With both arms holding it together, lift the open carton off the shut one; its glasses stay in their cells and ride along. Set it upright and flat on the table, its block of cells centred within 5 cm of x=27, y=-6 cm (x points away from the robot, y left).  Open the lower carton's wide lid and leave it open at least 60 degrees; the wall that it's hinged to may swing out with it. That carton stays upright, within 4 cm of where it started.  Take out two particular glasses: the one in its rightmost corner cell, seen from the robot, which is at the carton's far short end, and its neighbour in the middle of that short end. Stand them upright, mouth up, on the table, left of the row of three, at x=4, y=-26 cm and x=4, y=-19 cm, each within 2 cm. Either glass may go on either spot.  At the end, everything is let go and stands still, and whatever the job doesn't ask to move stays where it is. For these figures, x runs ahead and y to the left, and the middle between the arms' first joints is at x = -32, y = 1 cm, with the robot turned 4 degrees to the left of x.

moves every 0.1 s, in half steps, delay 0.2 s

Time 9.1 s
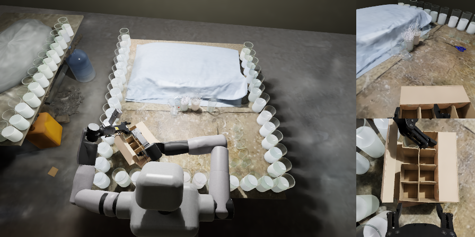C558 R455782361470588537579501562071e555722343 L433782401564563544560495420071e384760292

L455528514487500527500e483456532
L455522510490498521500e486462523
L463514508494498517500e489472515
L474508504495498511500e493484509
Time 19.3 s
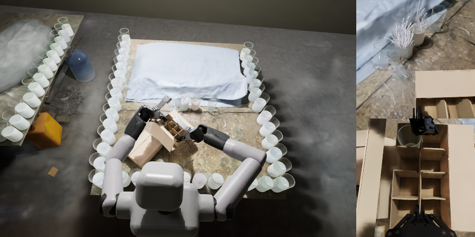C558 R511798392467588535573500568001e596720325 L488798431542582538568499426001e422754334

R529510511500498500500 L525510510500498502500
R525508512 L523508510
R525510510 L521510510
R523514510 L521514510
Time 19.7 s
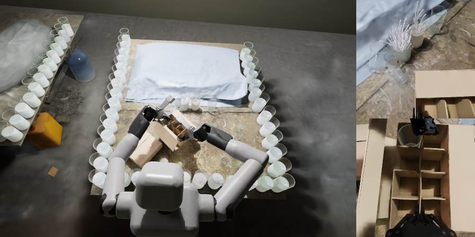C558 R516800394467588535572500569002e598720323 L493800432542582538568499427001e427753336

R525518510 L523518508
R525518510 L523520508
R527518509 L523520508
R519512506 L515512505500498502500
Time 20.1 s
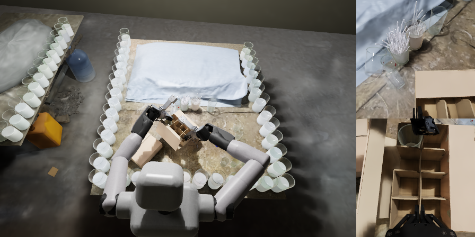C558 R520803396467588535572500569002e599720322 L497803434542582539568499427001e431753337

R515516507 L513516505
R517520508 L515522507e509492505
R519526506500498500500 L516528504e511490507
R517524506 L515524505
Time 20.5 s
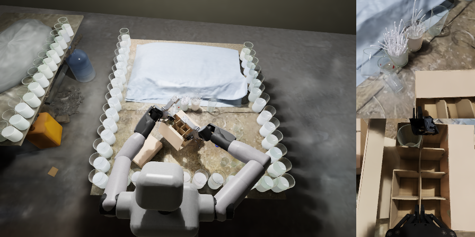C558 R524806397467588535572499569002e600720321 L500806435542582539569499428001e435752337

R515520505 L513520505
R512524503 L510524503
R508528503 L506528503
R508532503 L506534501
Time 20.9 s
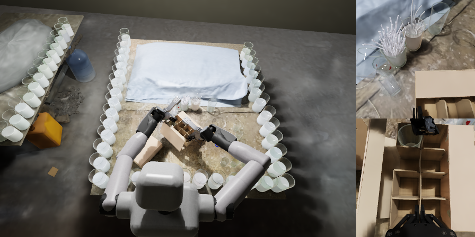C558 R526810398467588535572499570002e600721321 L503810436542582539569499428001e438751338

R508532501 L506534499
R506522501 L502522500
R502518500 L500520498
R502520502 L500520500
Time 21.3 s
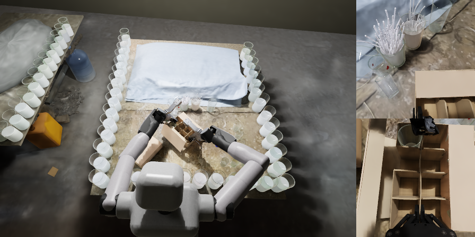C558 R528815399467588535572499570001e599723322 L504815437542582539569499428001e441750338

R502520500 L500522498
R502518500 L500518498
R502514500 L500514498
R502512500 L500512498
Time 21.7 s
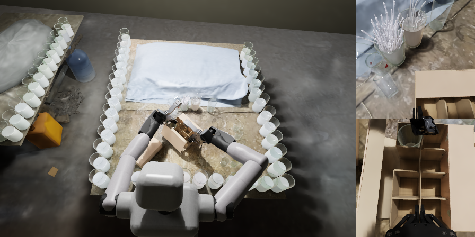C558 R528818399467588535572499570001e598725322 L504818437542582539569499428001e442751338

R504508500498500500521 L502510498500500500521
R504504500498500500521 L502506498500500500521
R504502502500500500516 L502506496500500500516e494496503
L502506496e494496503
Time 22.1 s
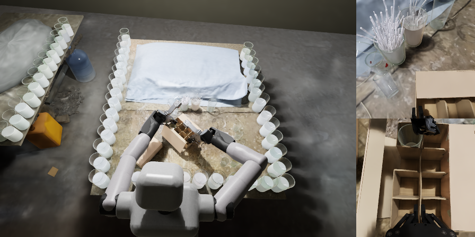C558 R527820399467588534572500570012e598725323 L504819437541582540569500428012e443751338

L498504498
L502504498
L505504493
R504494498 L497494492
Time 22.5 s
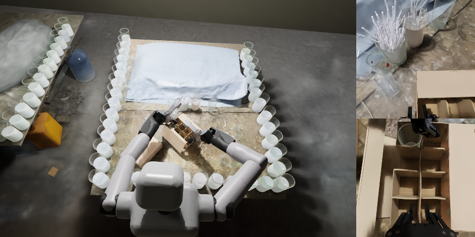C558 R528820399467588534572500570021e598725322 L504820437541582540570500428021e442750338

R507486493 L491482489
R507478491 L485478489
R507476493 L487476487
R508476495 L487476487
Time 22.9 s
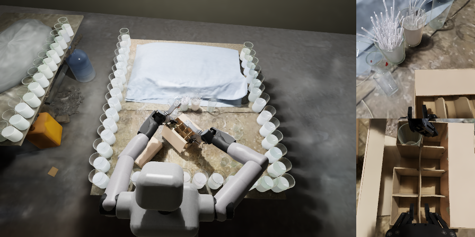C558 R529819398467588534572500570021e599724322 L503818436541582540569500428021e439751338

R508476495 L487476487
R506478497 L488484497
R504482498 L489492507
R504484498 L489496509
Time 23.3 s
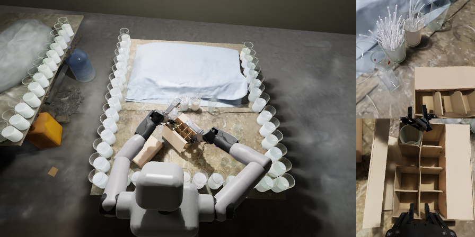C558 R530815396467588534572500570021e601723319 L500813433541582540569500428021e433753337

R502486498 L489498509
R502486498 L489500509e493484509
R502488498 L489500509e493482509
R502488498 L485500509
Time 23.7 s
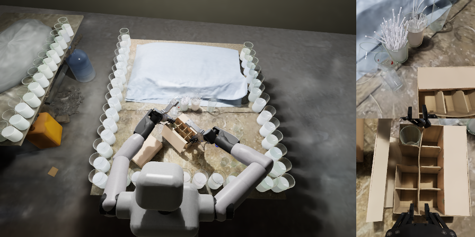C558 R531813396467588534572500570021e602722318 L499812435542582539569499428021e433752337

R500490498 L489500507
R500490500 L493500507
R502490500 L493498507
R502490500 L494498505
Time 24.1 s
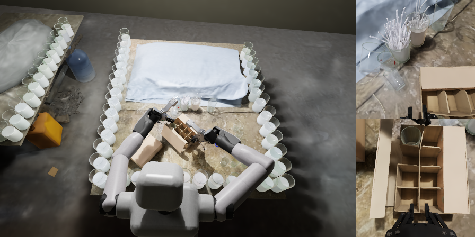C558 R531811395467588534572500570021e603721317 L497812436542582540569500428021e432750338

R500492498 L496498502
R500492498 L494500505
R500492498 L494500505
R500492500 L494500505
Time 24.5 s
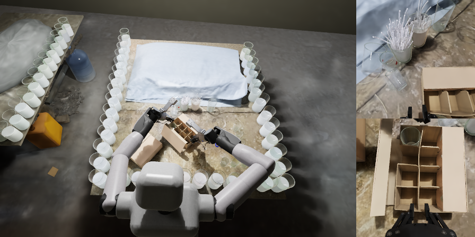C558 R532810395467588534572500570021e604720317 L497811437542582540569500428021e432749339

R500492500 L496500504
R500492500 L494500505
R500490498 L496500502
R500490498 L496500502
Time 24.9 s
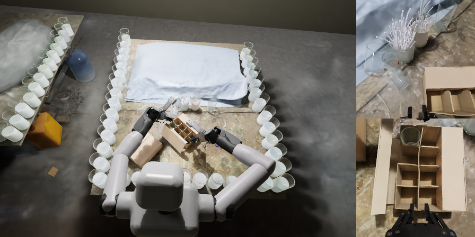C558 R532810394467588534572500570021e604720316 L495811438541582540570500428021e432748339

R500492498 L494500505
R498494500 L496500504
R498496500
R498496500
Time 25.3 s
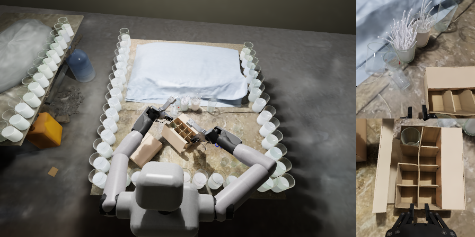C558 R533809394467588534572500570021e604720316 L495811439541582540570500428021e432748339

R498496500
R498496500
hold
hold
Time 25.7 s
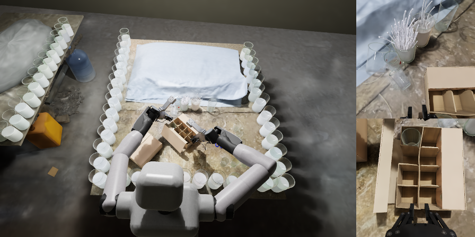C558 R532808394467588534572500570021e604720316 L494811439541582540570500428021e432748340

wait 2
L502496500e500498502
L506486501e498492504
L512474501502502502500e495484507
L518460502504504502500e491476511
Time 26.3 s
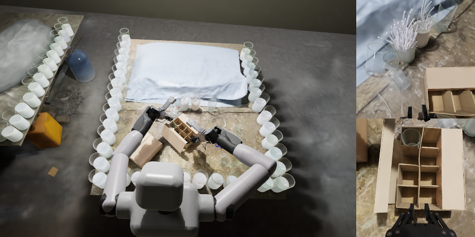C558 R532808394467588534572500570021e604720316 L495811439542582539569499428021e432747340

L518452500504506504500e489468513
L518448498505506506500e487460515
L519448492503506506500e485454515
L515452485501506508500e483448516
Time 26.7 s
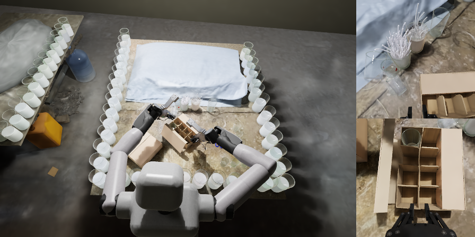C558 R532808394467588534572500570021e604720316 L500803438543582539567500426021e431742342

L506458479499506510500e481444514
L495466472497506512500e481440512
L485476467493504515500e479436510
L470486463492502517500e481434508
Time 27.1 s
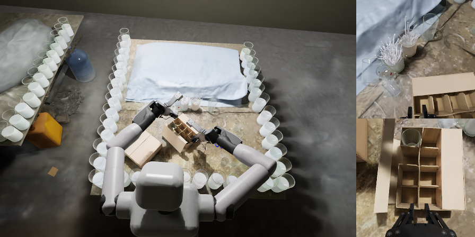C558 R532808394467588534572500570021e604720316 L503794434541584536564501423021e428732345

L458494460490498519500e480432504
L442502457488496521500e480434500
L432506456486494521500e480436498
L421508455484492522500e479438494
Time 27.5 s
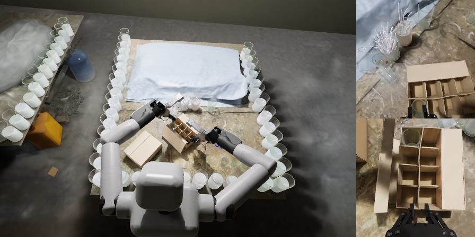C558 R532808394467588534572500570021e604720316 L498793425533590528564501423021e424719346

L415508456484490522500e481440492
L413508456484488520500e481444490
L414506458484486518500e483450488
L418504462485486515500e483456488
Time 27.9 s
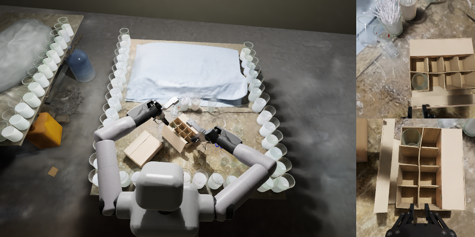C558 R532808394467588534572500570021e604720316 L484794415519596518569500428021e421707345

L429502467489488513500e485462489
L441502469491490511500e489470489
L454502476493492509500e491480493
L471500487495494507500e496488496
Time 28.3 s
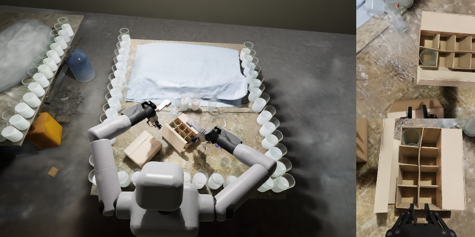C558 R532808394467588534572500570021e604720316 L470795407509599509576499435021e418699343

L487500493e498496498
L496500498
hold
hold
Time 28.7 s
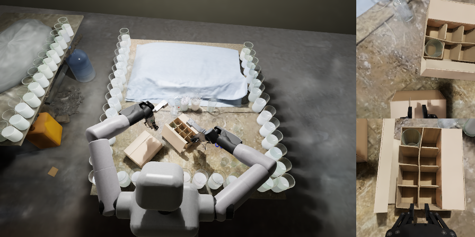C558 R532808394467588534572500570021e604720316 L466795405505600507578500437021e417697342

hold
L498530498500500500480
L498560496500502500480
L495580492498502500489
L499552492
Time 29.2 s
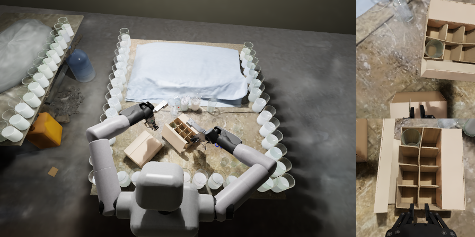C558 R532808394467588534572500570021e604720316 L466799405506600507578500437006e417698343

L499552494
L500562498
L497580490
L499554492
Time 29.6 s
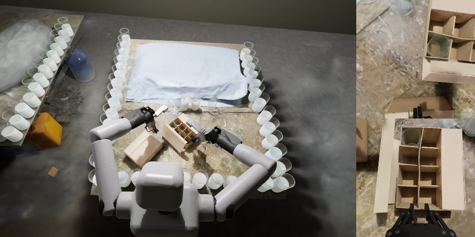C558 R532808394467588534572500570021e604720316 L465810405506600507577500437000e418704344

L493522487
L489502485
L489486485
L493474489
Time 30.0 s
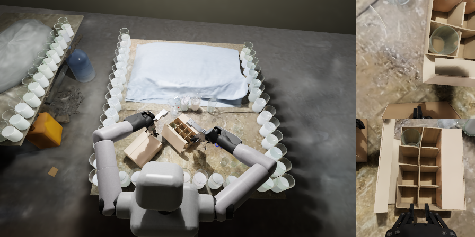C558 R532808394467588534572500570021e604720316 L465819403506600507577500437000e419709345

L495468486
L495468486
L498470484
L500470484
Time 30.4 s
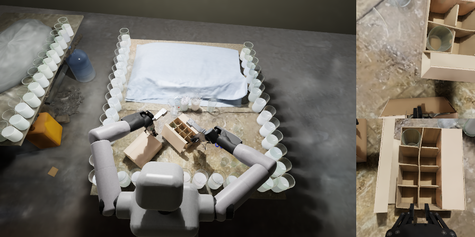C558 R532808394467588534572500570021e604720316 L464813401506600507577500437000e416705344

L503484492
L504496500
L502502504
L507502505493500491540
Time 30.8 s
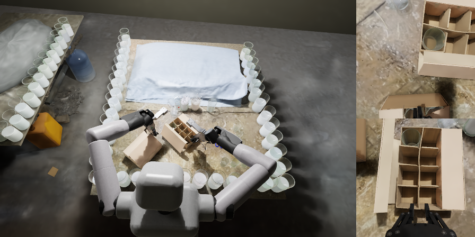C558 R532808394467588534572500570021e604720316 L465808400506600507577500437000e415703343

L507502507486500481540
L501504512484498477540
L499504512484496477532
L499504508491498487519
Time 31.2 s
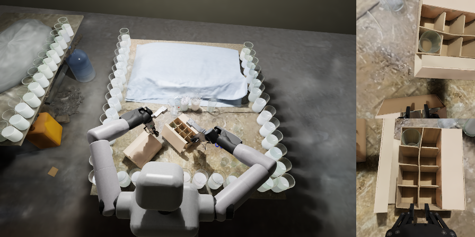C558 R532808394467588534572500570021e604720316 L467808401515599500576489436035e415704343

L496504504498498496509
hold
hold
hold
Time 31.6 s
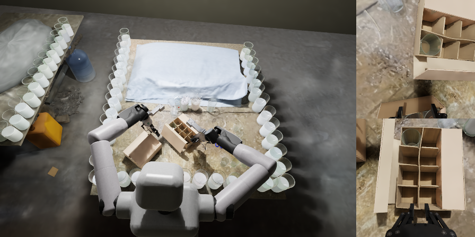C558 R532808394467588534572500570021e604720316 L467809402522597495576479438060e415707343

hold
L496498496498496484500
L491496493495494468500
L479496490494492462500
L481498490494490462500
L481500486505488471500
